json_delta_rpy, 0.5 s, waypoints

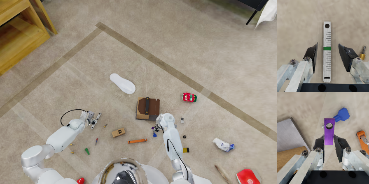R 446 -189 71, 6 18 -98, -93 37 1, 17. L 537 290 56, 45 -21 -87, -42 -91 0, 39. Camera 80 -30 1531, 43 -2 -90, -1 -100 2

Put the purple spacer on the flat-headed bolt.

{"right": {"position": {"x": -58.0, "y": 93.4, "z": 1.7}, "rotation": {"roll": -0.9, "pitch": -0.5, "yaw": 27.3}, "grip": 0.00}, "left": {"position": {"x": 0.1, "y": 0.0, "z": 0.1}}}
